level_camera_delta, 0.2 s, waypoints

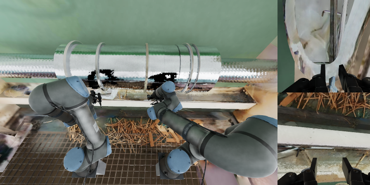R 123 768 569, -24 91 35, -96 -18 -20, 43. L -424 878 683, -8 66 75, 13 75 -65, 24. Camera 942, 1 77 64, 100 -2 0

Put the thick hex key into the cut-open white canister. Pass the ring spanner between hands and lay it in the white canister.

R500500500500500500501 L501491489501500500501
